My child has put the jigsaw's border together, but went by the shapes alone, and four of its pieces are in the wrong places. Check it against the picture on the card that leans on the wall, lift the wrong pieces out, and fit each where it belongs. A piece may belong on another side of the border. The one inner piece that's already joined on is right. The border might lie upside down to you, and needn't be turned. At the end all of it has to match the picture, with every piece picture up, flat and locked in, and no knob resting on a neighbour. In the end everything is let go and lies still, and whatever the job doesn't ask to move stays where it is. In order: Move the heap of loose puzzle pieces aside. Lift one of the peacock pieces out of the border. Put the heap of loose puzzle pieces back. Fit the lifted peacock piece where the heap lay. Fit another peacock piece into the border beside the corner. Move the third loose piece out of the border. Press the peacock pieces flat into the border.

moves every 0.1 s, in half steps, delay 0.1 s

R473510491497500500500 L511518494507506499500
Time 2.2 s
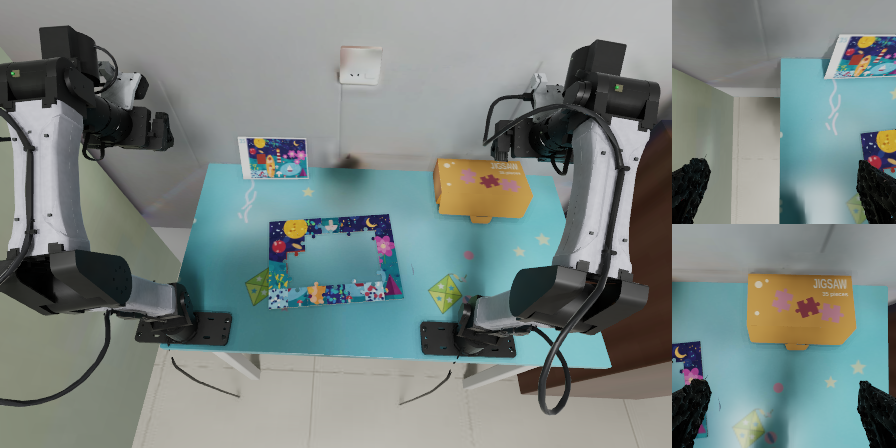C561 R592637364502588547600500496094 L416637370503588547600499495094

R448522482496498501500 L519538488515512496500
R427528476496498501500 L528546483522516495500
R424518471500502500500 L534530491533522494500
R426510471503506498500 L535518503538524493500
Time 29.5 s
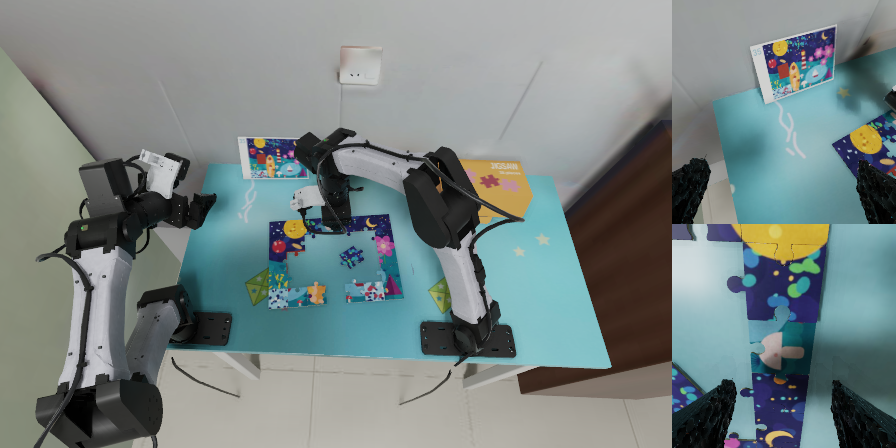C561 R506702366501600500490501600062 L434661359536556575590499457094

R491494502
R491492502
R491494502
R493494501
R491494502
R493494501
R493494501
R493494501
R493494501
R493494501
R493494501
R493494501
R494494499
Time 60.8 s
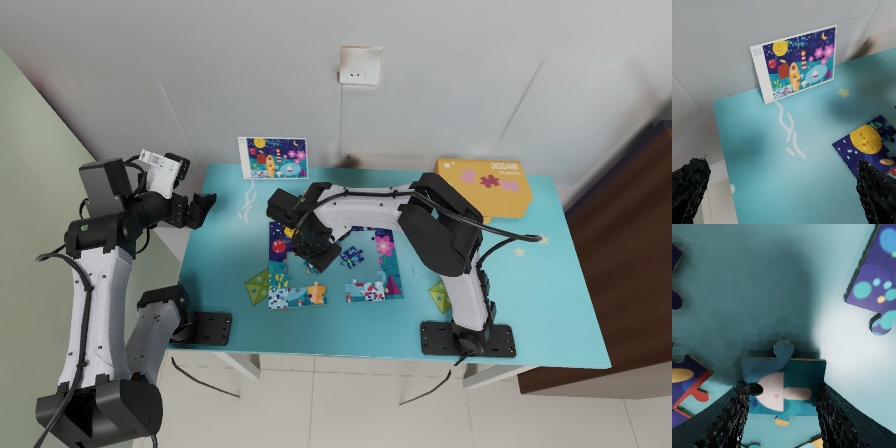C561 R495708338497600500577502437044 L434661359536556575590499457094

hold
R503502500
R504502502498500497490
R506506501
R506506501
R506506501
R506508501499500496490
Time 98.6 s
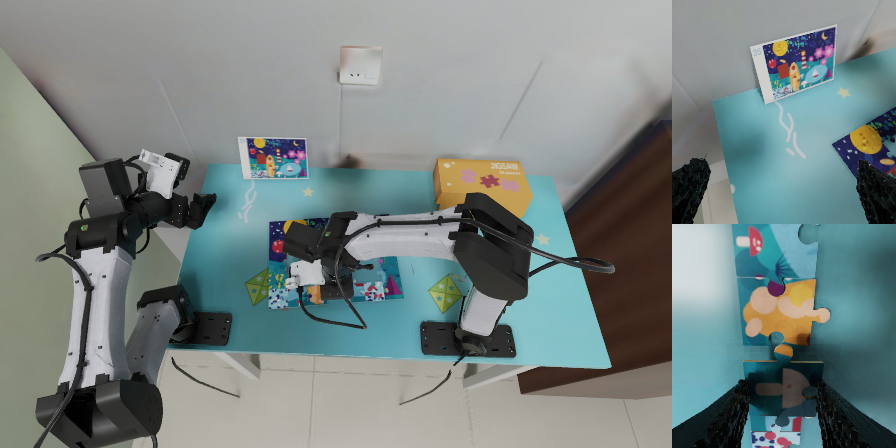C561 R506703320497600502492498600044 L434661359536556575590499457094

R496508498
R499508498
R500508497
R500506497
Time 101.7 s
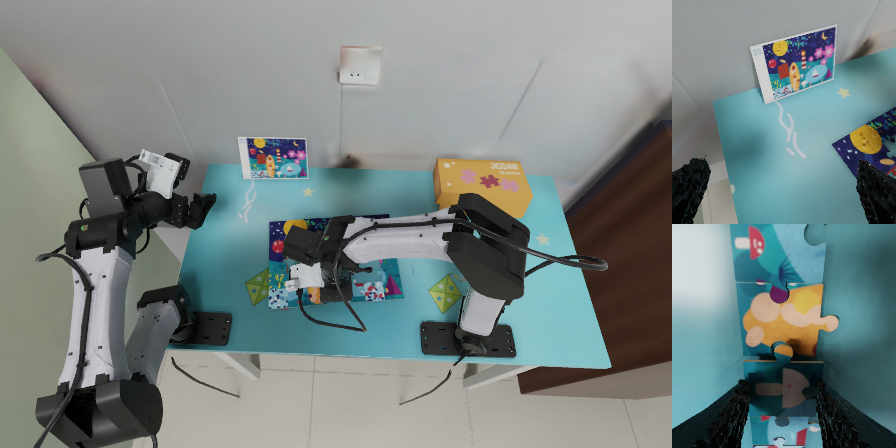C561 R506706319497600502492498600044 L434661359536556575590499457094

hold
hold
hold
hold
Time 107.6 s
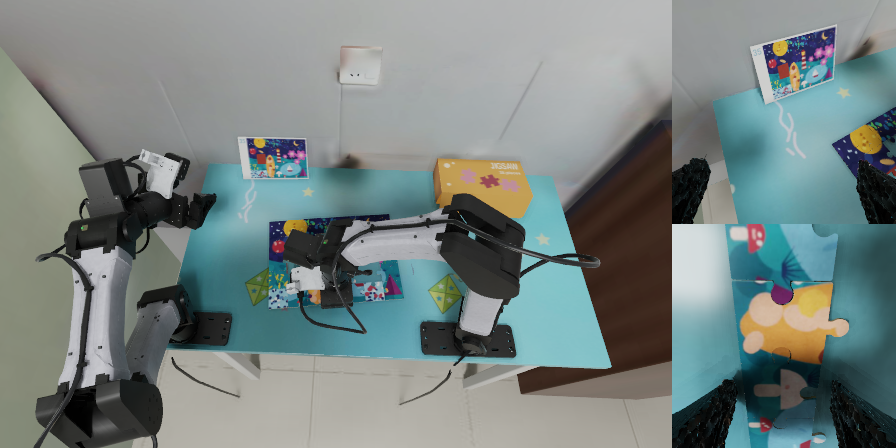C561 R506708319498600502492498600061 L434661359536556575590499457094

R476434509509500524500
R469414509504496515500
R461400508500492503500
R436384510497486492500
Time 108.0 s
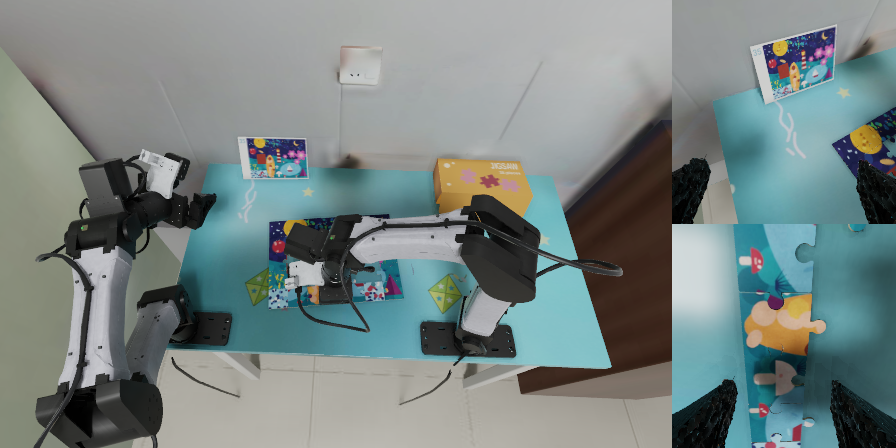C561 R502701320491599504493495600061 L434661359536556575590499457094

R428388506494482479500
R454464490490486472500
R486532476489492470500
R516568469492498473500
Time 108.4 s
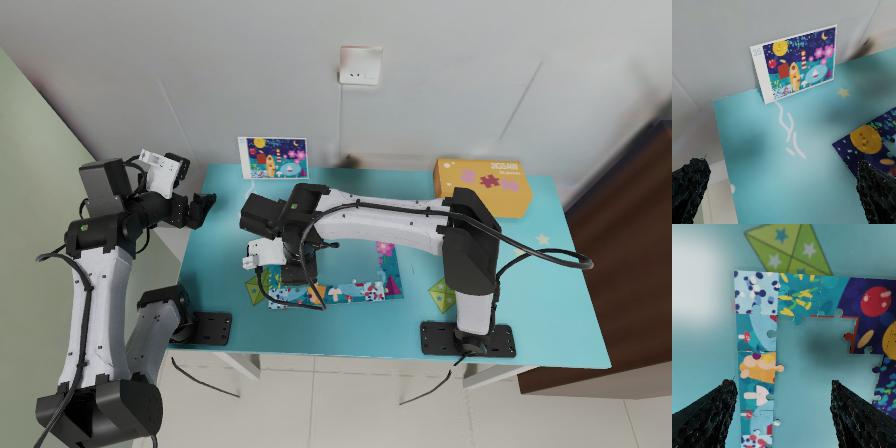C561 R486687323490599504488495599061 L434661359536556575590499457094

R506568475495502484500
R499556483498504491500
R485546491499506498500
R482536496501506502500
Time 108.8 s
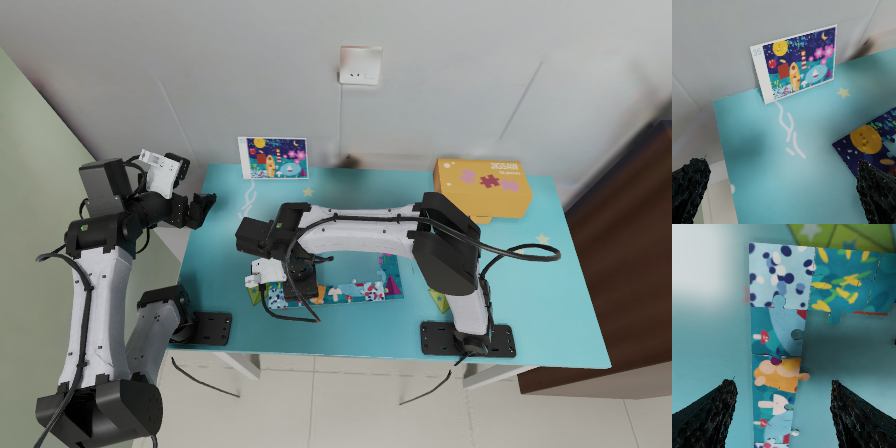C561 R488697319501600500487500599061 L434661359536556575590499457094

R483528498
R489518499
R492512499
R496508501
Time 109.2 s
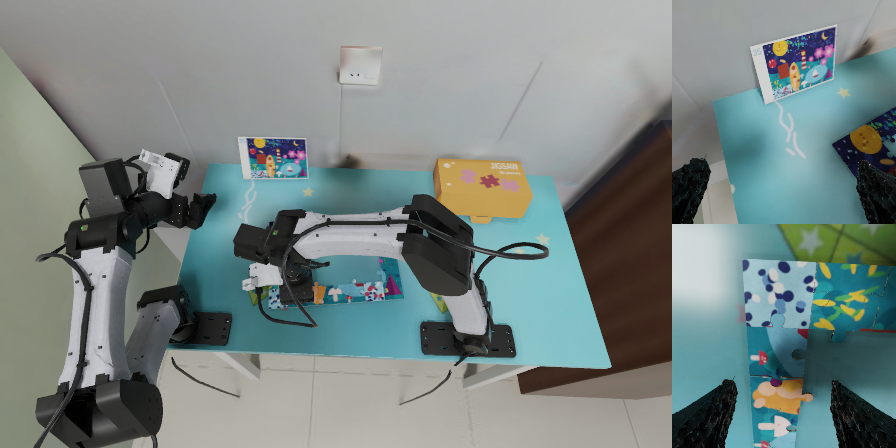C561 R486700319499600501489499599061 L434661359536556575590499457094

R499506498
R499506498
R499506498
R499506498
R500506500
R500506500
R500506500
R500506500
R500506500
R500506500
R500504500
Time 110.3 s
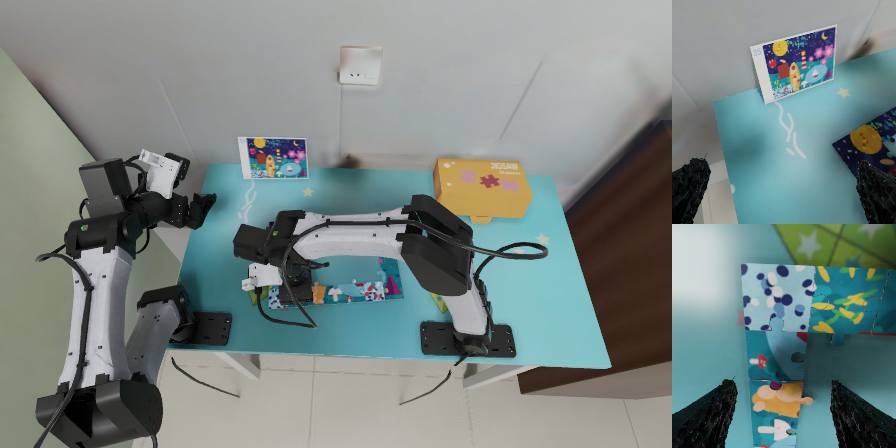C561 R485701319499600501490499599061 L434661359536556575590499457094

hold
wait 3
R497506500
R495514497500502500500
R493518498
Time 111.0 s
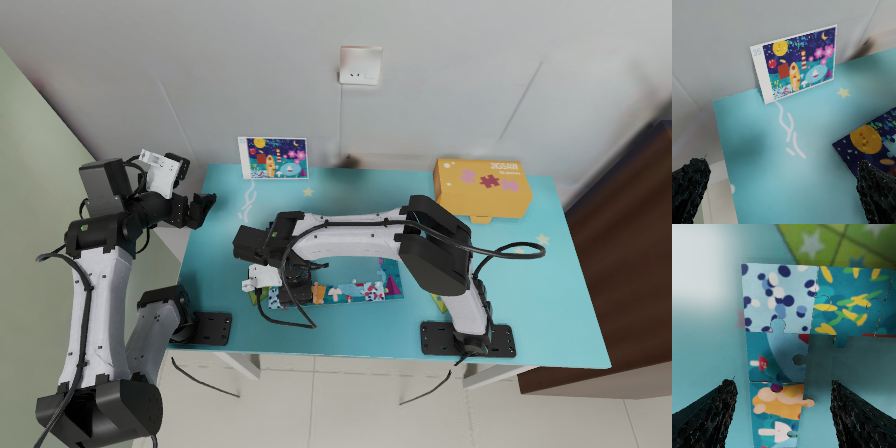C561 R485702318499600501490499599061 L434661359536556575590499457094

R496514498
R496514498
R496514498501504502500
R495516497
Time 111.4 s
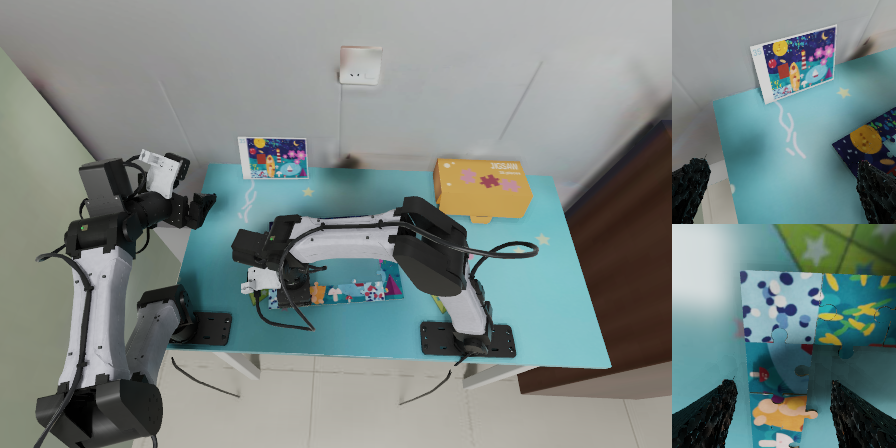C561 R484704318500600501490499600061 L434661359536556575590499457094

R495516497
R494512499
R498506501
hold
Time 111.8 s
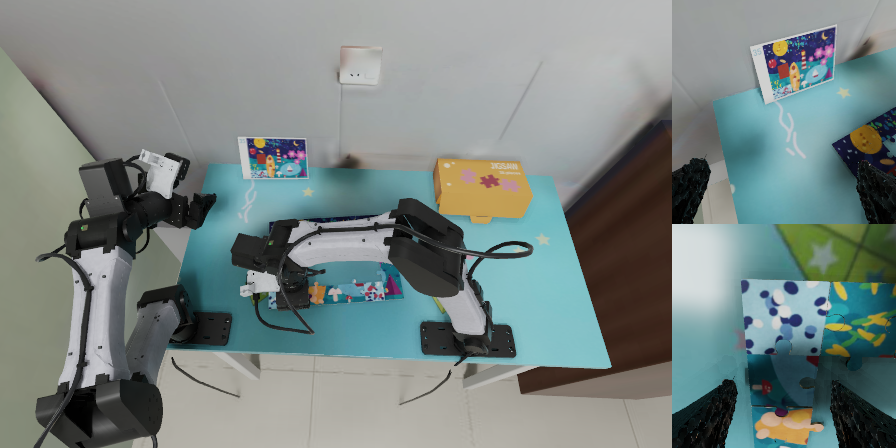C561 R484706317499600501491499600061 L434661359536556575590499457094

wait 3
R502498503
R501498504499502498500
R502500503
R502504503499500496500
R504506505
R504508505
R502504503
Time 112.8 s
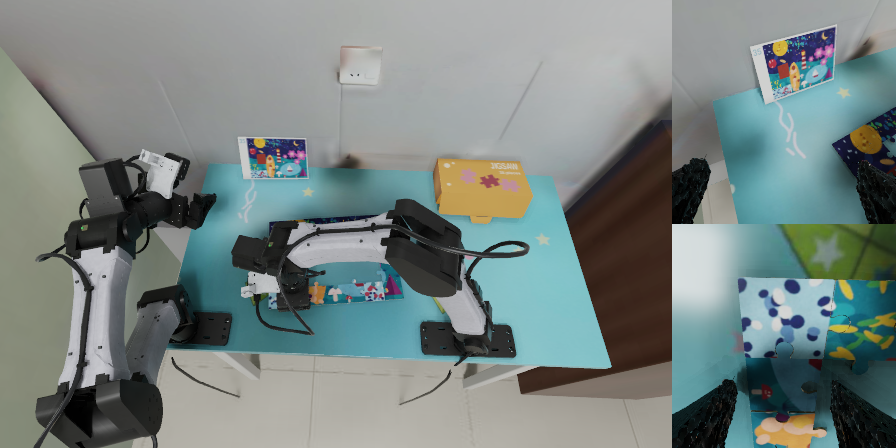C561 R484708317501600501491500600061 L434661359536556575590499457094

R502502503499500496500
R504504505
R504506505
R502504503
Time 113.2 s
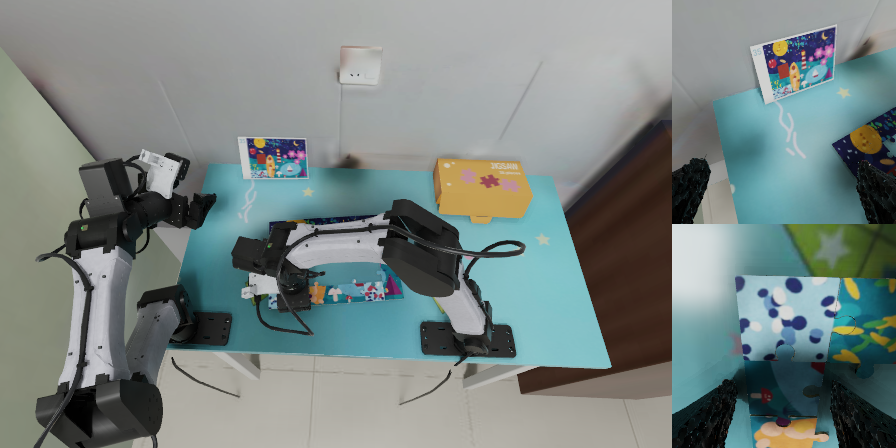C561 R484709317502600500491500600061 L434661359536556575590499457094

R501508502
R501508502
R501508502
R501508502
R501508502
R501508502
R501508502
R501508502
R501508502
R501504502500500500500
R500498500
R500500500500500500470
R500500500500500500470
R500500500500500500484
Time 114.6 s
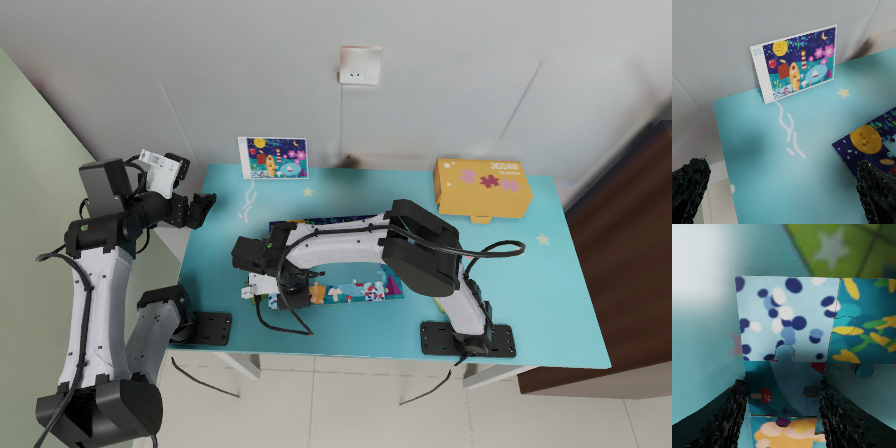C561 R484709317501600500491500600046 L434661359536556575590499457094

R500500500500500500488
R500500500500500500488
R500500500500500500488
R496482501501500504490
R492466503502500509490
R488444504502500516490
R484422505506500523490
R515406509505502522490 L517504492497504502500
R547400514504504518490 L533506484494510505500
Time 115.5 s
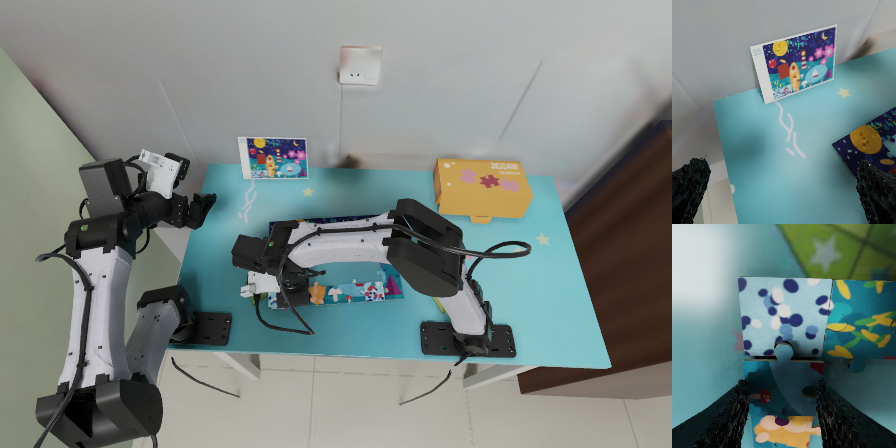C561 R484706317498600501491499600044 L434661359536556574590499457094

R591410522502506509490 L561514467485518510495
R625422529500506503490 L576520455476520514495
R651434533498506497490 L595524440469522519491
R659438530499504496490 L600522436466520524494
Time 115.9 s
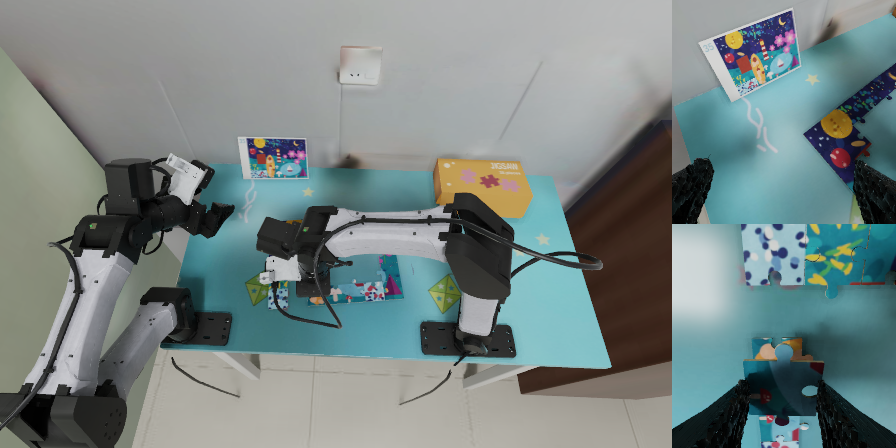C561 R497694320493600503496497600044 L447663353546563563581500441088

R657442524498500497490 L597528439465516530492
R657446518496498495490 L592534445464510536494
R659452517496498495490 L592532448470510539491
R661456513495496494490 L594526448474512538494
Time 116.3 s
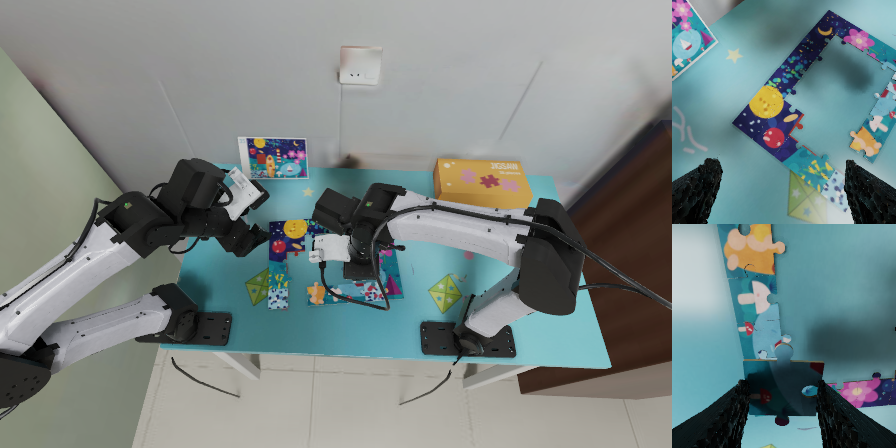C561 R520687326493600504502496600044 L469668340549579537563498422077

R663460509494494492490 L599522448480514539492
R663462506492492493490 L602522445481518538494
R661466500491490492490 L603522444483522539492
R660470496489488493490 L605522443484524541494
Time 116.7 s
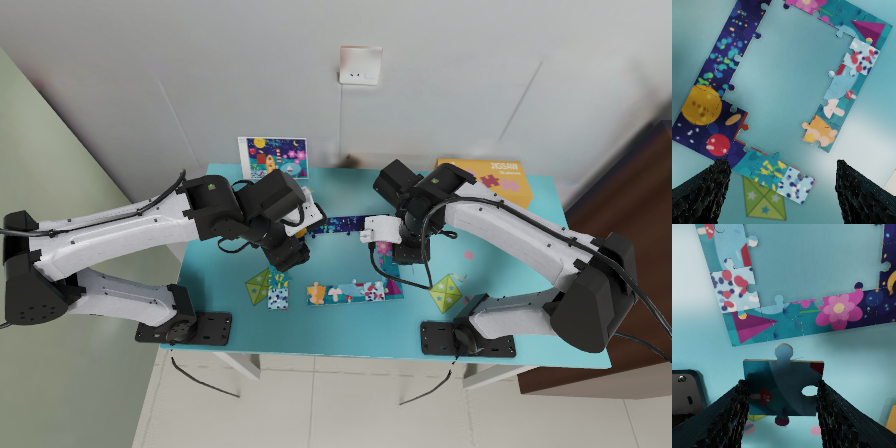C561 R545681333496600505510495599044 L490673330536591518549498413067

R655472493491486495490 L604526441486528544495
R652474492489484496490 L600532436488532546500
R646474492490480497490 L594540436488534550500
R640470497492478499490 L590548437489536554500
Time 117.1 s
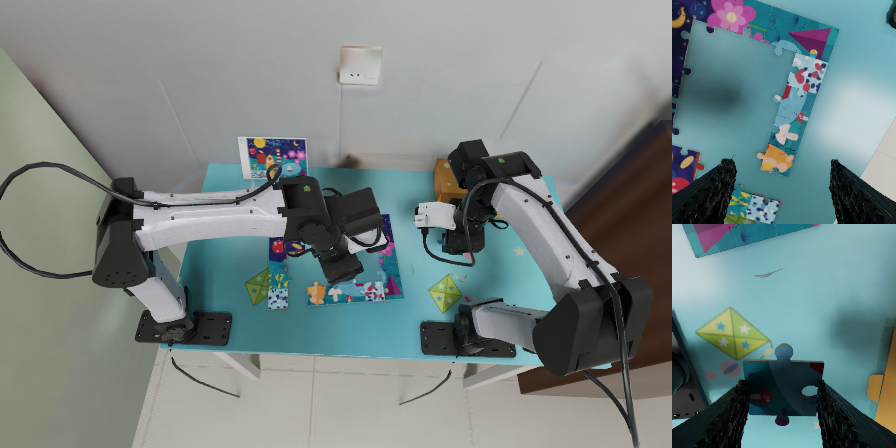C561 R572679337499600503517498598044 L514676321523597507534499406061

R623472505494476499490 L554572462492532545500
R611476509497476500490 L514592489494528538500
R575500507497478500490 L477594506496520531500
R544516511499482498490 L484586518497516522500
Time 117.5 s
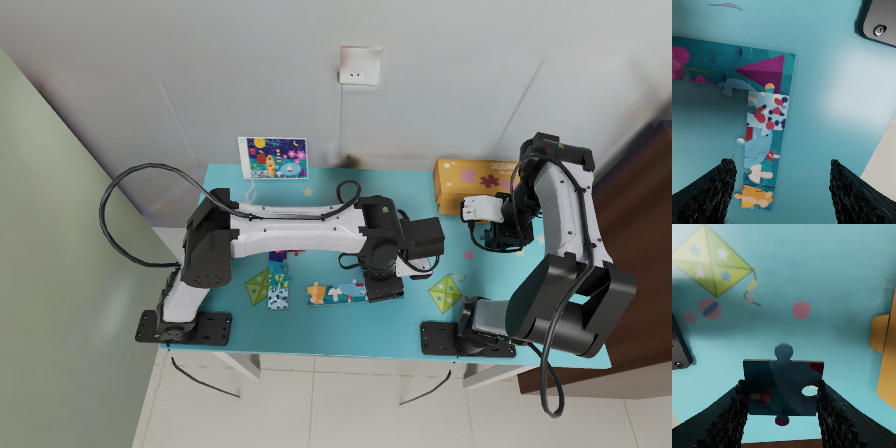C561 R593677338499600499518501598044 L529687316509600502519500402061

R517528512503486498490 L488578520498512517500
R506534511503492498490 L492576519497512512500
R501532507 L493566513499510511500
R500522510503498498490 L492556509499508508500
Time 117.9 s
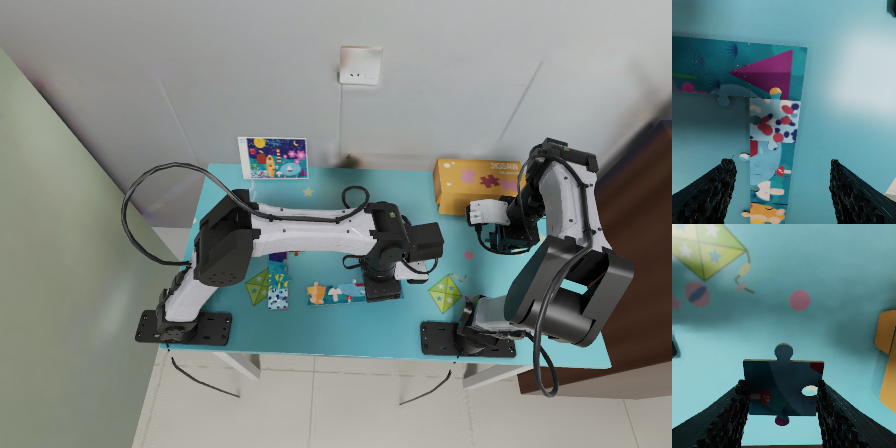C561 R596682340499600498514502599044 L529695318504600501514500401061

R501510507 L489544506499506508500
R501502504 L485536504499504511500
L485530504499502511500
L482528504499502511500
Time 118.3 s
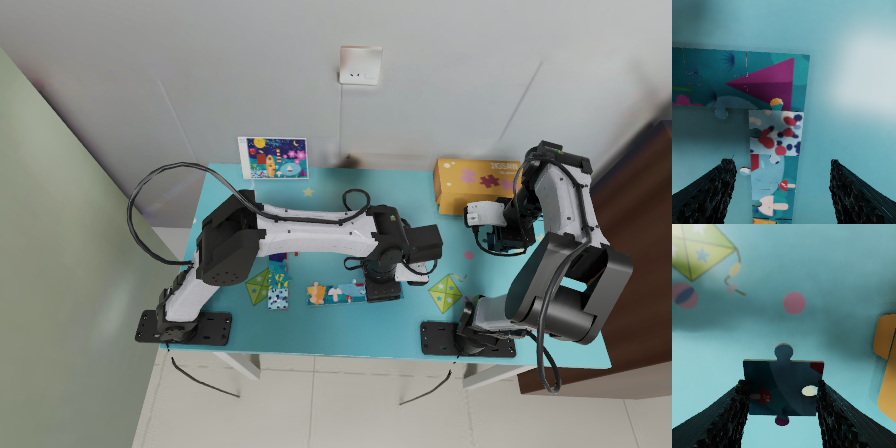C561 R596685341500600499513501599044 L529698319505600501512501401061

R499498496 L482526504499502511500
R501498494 L482526504499502511500
R501498494 L482526504499502511500
R501498494 L482526504499502511500
R501498494 L482526504499502511500
R501498494 L482526504499502511500
R501498494 L482526504497502512500
R500496497 L482524504499500511500
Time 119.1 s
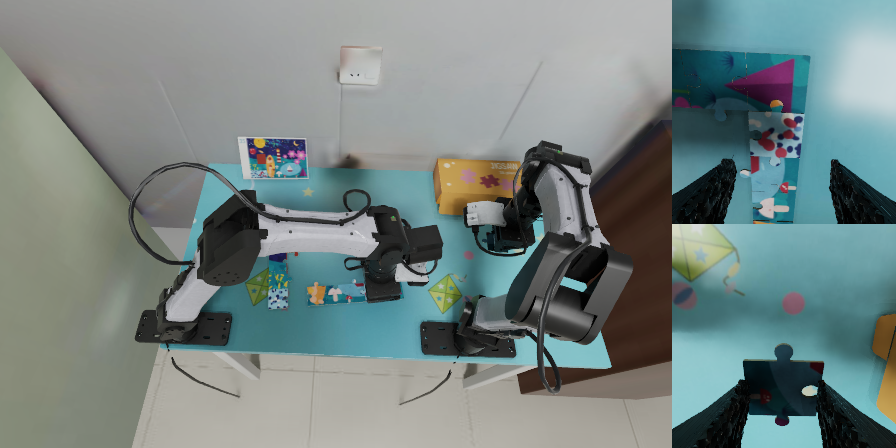C561 R596685341500600499513501599044 L530699319504600501511501401061

R500496497 L486516501499500508500
R500496497 L489508499
R500496497 L489506499
R500496497 L489506499
R500496497 L489506499
R500496497 L489506499
R500496497 L489506499
R500496497 L489506499
R500496497 L489506499
L492506499
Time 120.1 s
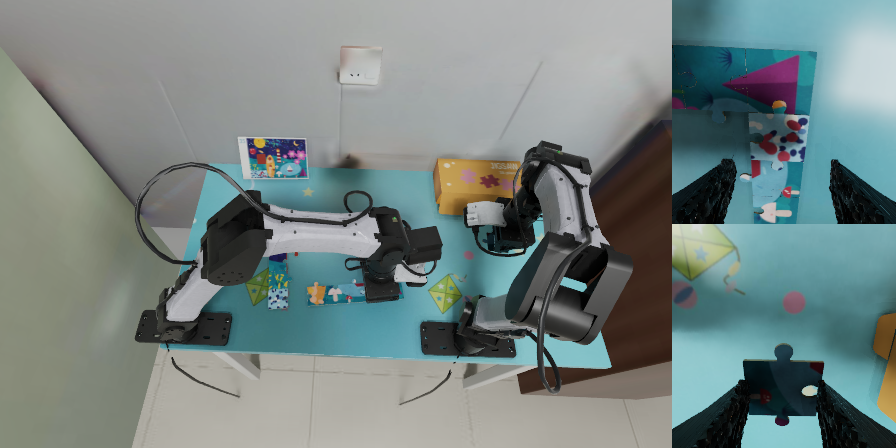C561 R596685341500600499513501599044 L529701320502600501511500401061

L492504499
L493504501
L493502501
L494502499
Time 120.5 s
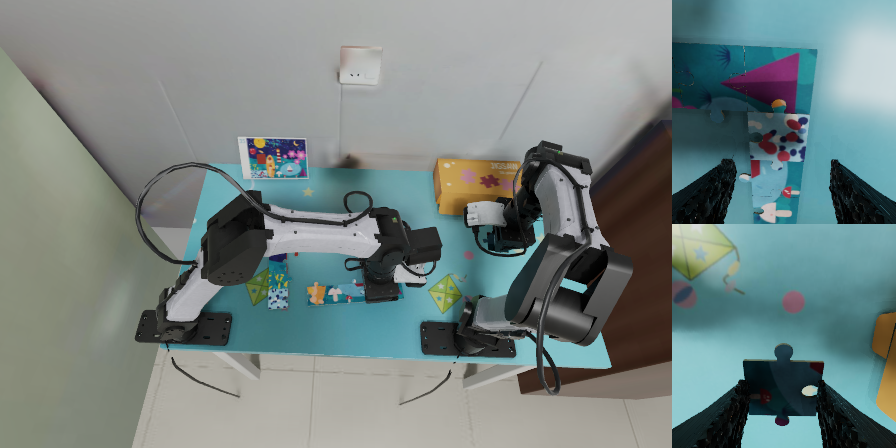C561 R596685341500600499513500599044 L529701320502600501511500401061

L494502499
L496510501
L498516504498502504500
L501520504
L501516504
L505512503
L508510504500502500500
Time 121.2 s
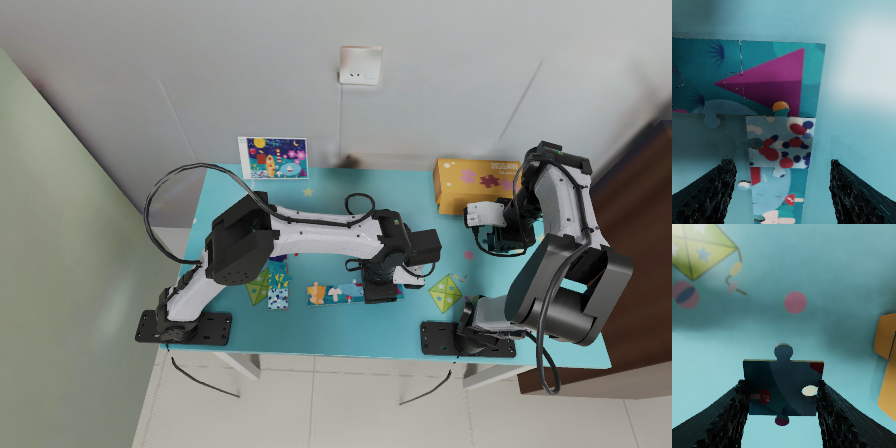C561 R596685341500600499513501599044 L528704320499600500510500401061

L511514504
L514516504
L515508506
L518498506502502493500
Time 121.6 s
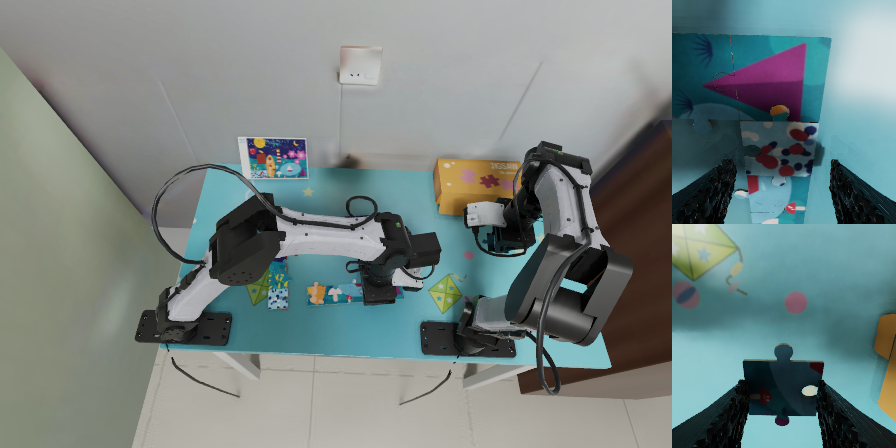C561 R596685341500600499513501599044 L527707320496600499509500400061

L518492506501500492500
L518492506501500492500
L517492505502500493500
L517492505502500493500
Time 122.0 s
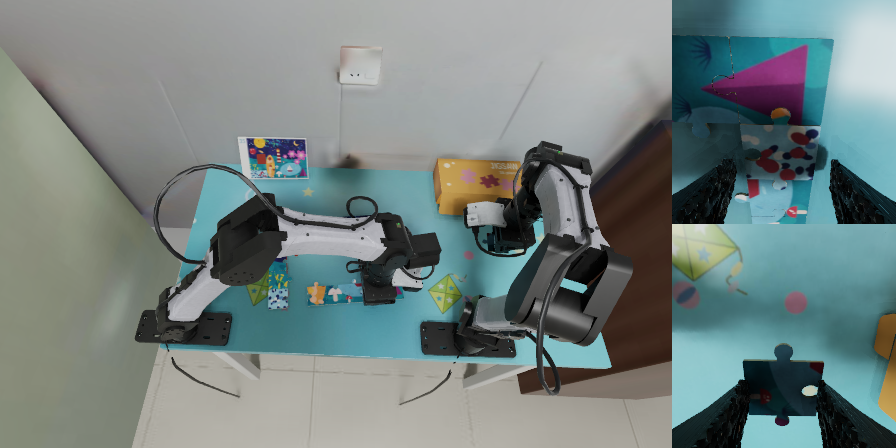C561 R596685341500600499513501599044 L527707320497600500509500400061

L517492505502500493500
L517492505502500493500
L517492505502500493500
L515492503501500494500
L514492504
L512492503
L510494503
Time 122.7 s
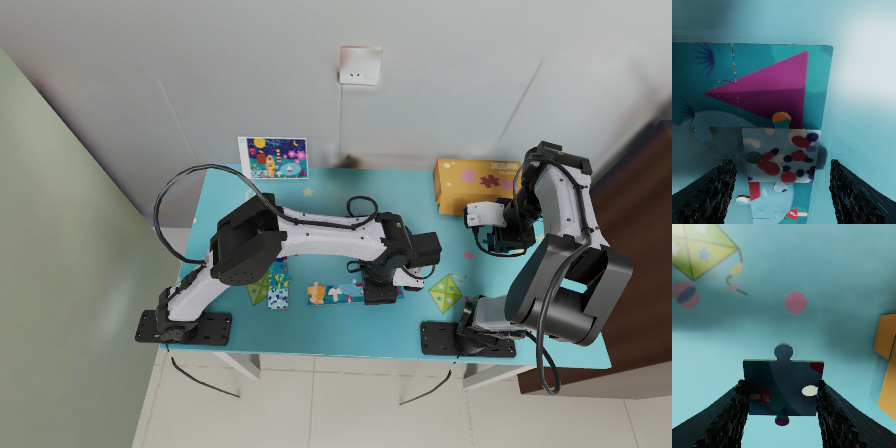C561 R596685341500600499513501599044 L528707320498600500509500400061

L510494503
L510494503
L510494503
L510494503
L510494503
L507496502
hold
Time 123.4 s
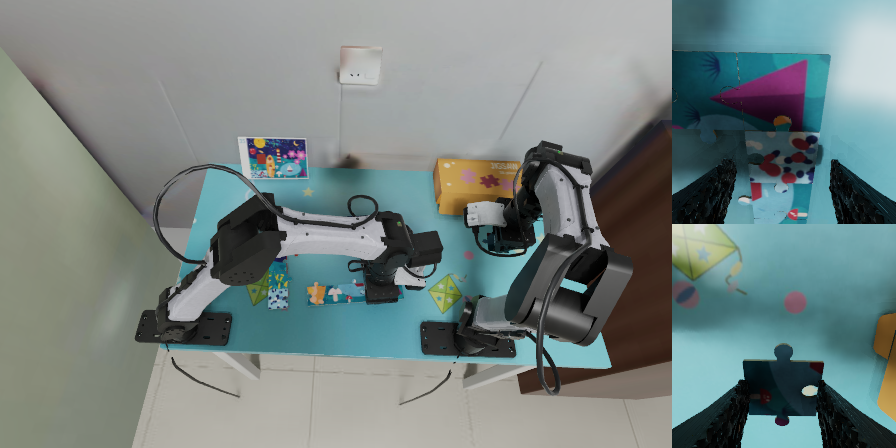C561 R596685341500600499513501599044 L529706321499600500509500400061

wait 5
L495504497500500503500
L489508493499500506500
L488510494499500506500
L488512494498500507500
L488512494498500507500
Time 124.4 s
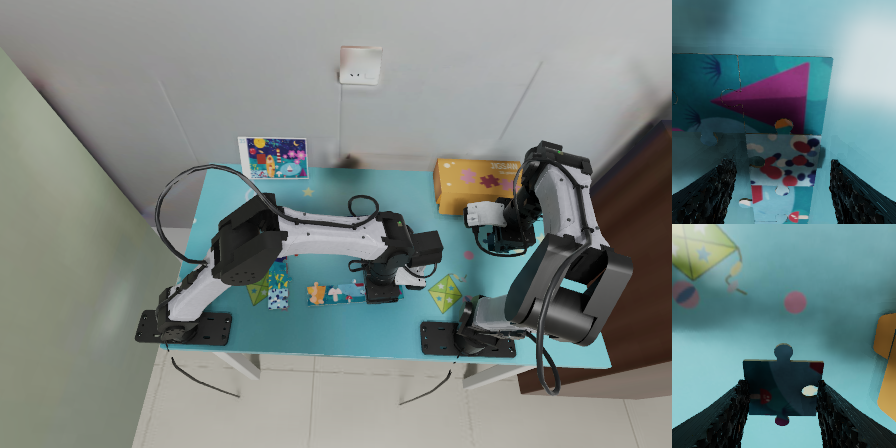C561 R596685341500600499513501599044 L529707321499600500509500400061

L487514493498500507500
L488512494498500507500
L488510494499500506500
L488512494498500507500
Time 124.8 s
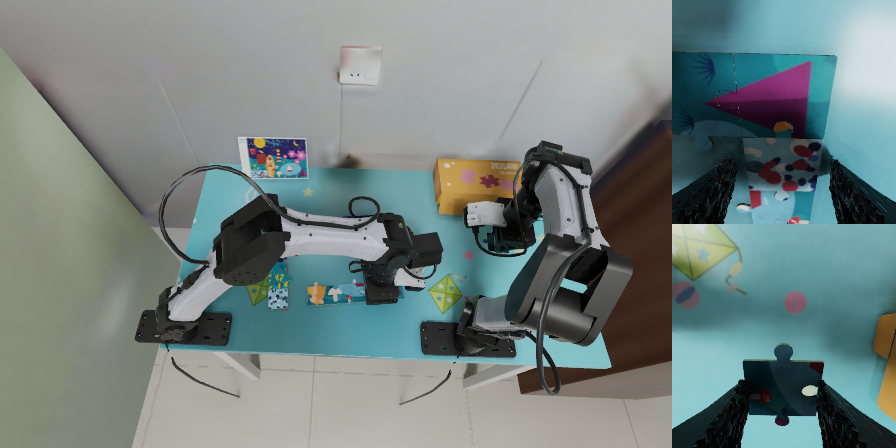C561 R596685341500600499513501599044 L529708321497600500509500400061

L488512494498500507500
L492510496498500504500
L497510500500500503500
L497510500
L496510498
L496510498
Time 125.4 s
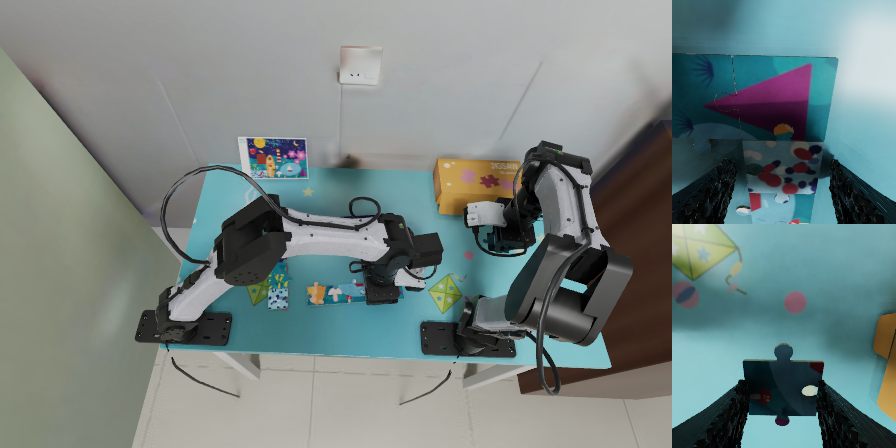C561 R596685341500600499513501599044 L529709321497600500509500400061

L496510498
L495510497
L493510498
L493510498
L493510498
L493510498
L493510498
L493510498
L493510498
L493510498
L493510498
L493510498
L497504500500500500500
L501498502
L501500502500500500471
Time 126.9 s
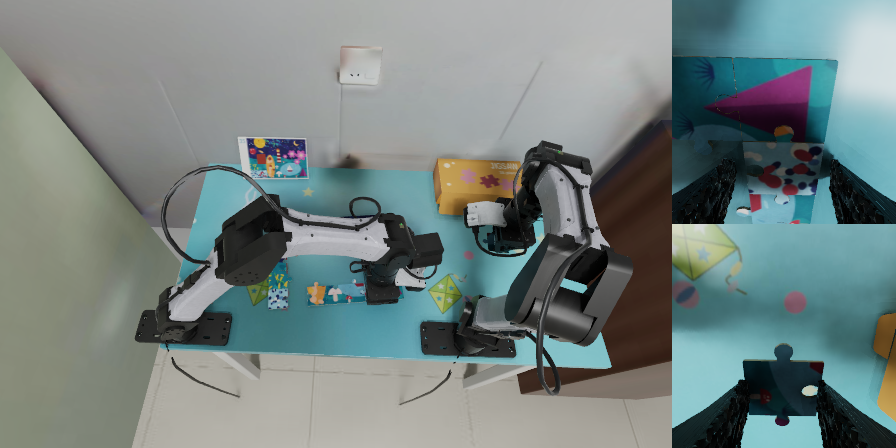C561 R596685341500600499513501599044 L529709321497600500509500400061

L501500502500500500471
L500500500500500500486
L502500499500500500489
L502500499500500500489
